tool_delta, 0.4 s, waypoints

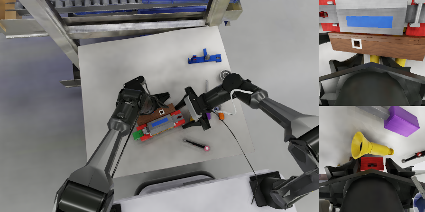R 88 726 165, -66 70 -27, 38 0 -93, 62. L -18 723 201, 22 96 19, -89 28 -36, 31. Camera 750, 1 96 27, 100 -1 0

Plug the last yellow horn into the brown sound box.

R502501501500501500501 L497502502500500500499
